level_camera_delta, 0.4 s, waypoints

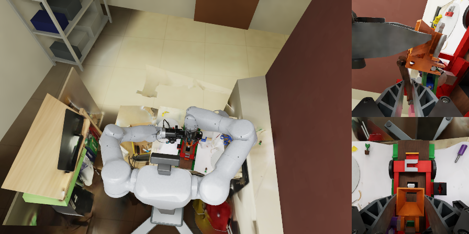R 111 1226 475, -2 96 -26, -98 4 20, 36. L 111 1234 548, 100 5 2, -4 96 -26, 10. Camera 1355, 2 88 48, 100 -2 0

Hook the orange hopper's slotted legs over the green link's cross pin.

R500500499500500500464 L500505496500500501490
